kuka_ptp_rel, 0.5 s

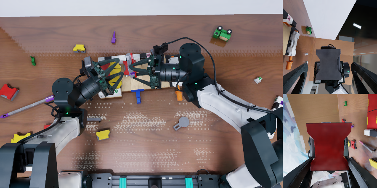R joints 26 102 58 31 -59 86, 346 69 223, 9 99 -12, -13 -11 -99, 52. L joints -1 89 28 60 51 -101, 363 121 218, 63 -78 0, 13 10 99, 75. Camera 54 30 794, 35 2 -93, 0 -100 -2

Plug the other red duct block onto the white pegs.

R: PTP_REL {A1 0.00, A2 -0.09, A3 0.00, A4 0.00, A5 0.00, A6 0.00}
R: GRIP(11.5)
L: PTP_REL {A1 0.76, A2 -1.85, A3 1.23, A4 -4.98, A5 -1.81, A6 4.02}
L: GRIP(74.4)
